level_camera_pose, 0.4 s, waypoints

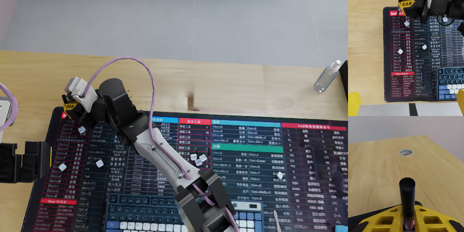R -272 748 435, -92 23 31, 32 0 95, 9. L -279 539 212, 5 88 47, 100 -2 -5, 94. Camera 852, 1 88 47, 100 -1 0
R432687359408523531532500595009 L430635303505588547600498495094

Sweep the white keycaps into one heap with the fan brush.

R430689357408526529530501595000
